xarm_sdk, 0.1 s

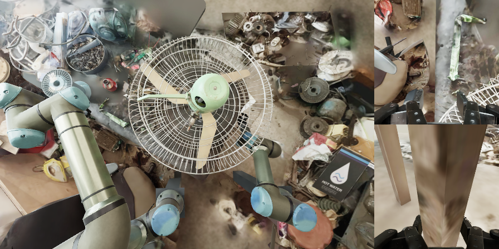R 620 -291 -603, 82 6 -56, 9 -100 2, 57. L 430 649 229, -16 -27 -95, 86 -51 0, 52. Camera 340 212 1006, 10 -1 -99, -2 -100 1
right.set_servo_cartesian([619.7, -291.1, -602.6, 177.7, -55.7, 6.8])
right.set_gripper_position(557)
left.set_servo_cartesian([430.5, 649.0, 229.1, 179.9, 18.0, 59.4])
left.set_gripper_position(500)

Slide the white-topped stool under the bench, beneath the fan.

right.set_servo_cartesian([618.9, -280.3, -602.3, 177.8, -55.8, 6.9])
right.set_gripper_position(166)
left.set_servo_cartesian([430.5, 649.0, 229.0, 179.9, 17.9, 59.4])
left.set_gripper_position(505)
